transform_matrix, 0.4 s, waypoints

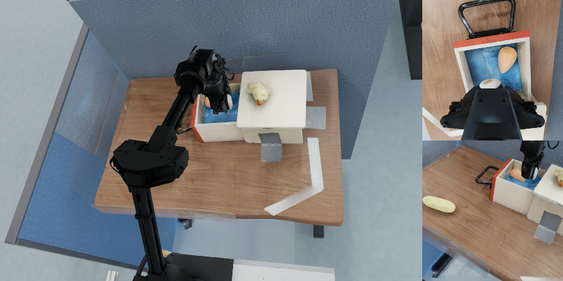R 417 -41 109, 1 0 -100, 100 -5 1, 39. Camera 12 -249 767, 40 29 -87, 17 -96 -24
matrix: 0.054 0.999 0.005 0.417 0.999 -0.054 0.000 -0.041 0.000 0.005 -1.000 0.109; gripper: 0.039

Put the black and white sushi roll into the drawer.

matrix: 0.026 1.000 -0.004 0.421 1.000 -0.026 0.008 -0.049 0.008 -0.004 -1.000 0.074; gripper: 0.051
